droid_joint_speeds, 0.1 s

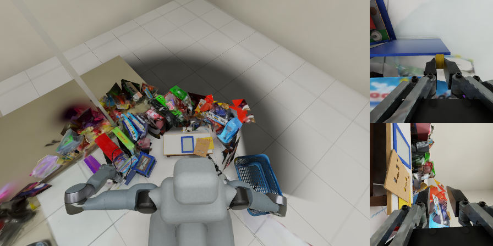R joints -75 37 -30 91 -46 -20 55, 334 -168 244, 90 43 0, 0 0 100, 30. L joints 78 -3 8 -88 30 -20 32, 202 551 128, -2 -2 -100, -83 55 0, 12. Camera -85 35 1647, 47 -1 -88, -3 -100 -1

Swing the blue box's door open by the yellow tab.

[0.00, 0.00, 0.00, 0.00, 0.00, 0.00, 0.00, 0.70, -0.03, -0.02, 0.00, 0.04, 0.41, -0.15, -0.15, 1.00]
